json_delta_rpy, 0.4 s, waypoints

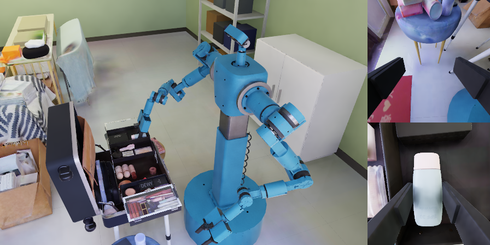R 493 -336 147, 36 1 -93, -1 -100 -1, 40. L 331 409 14, 74 -1 -67, -2 -100 0, 72. Base. Camera 665 1197 1284, -25 -79 -56, -95 30 0

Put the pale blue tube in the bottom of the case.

{"right": {"position": {"x": 0.9, "y": 3.5, "z": 31.3}, "rotation": {"roll": -0.1, "pitch": 0.5, "yaw": 0.2}, "grip": 0.40}, "left": {"position": {"x": -0.2, "y": -0.2, "z": -0.4}, "rotation": {"roll": 0.2, "pitch": 0.0, "yaw": 0.1}}}
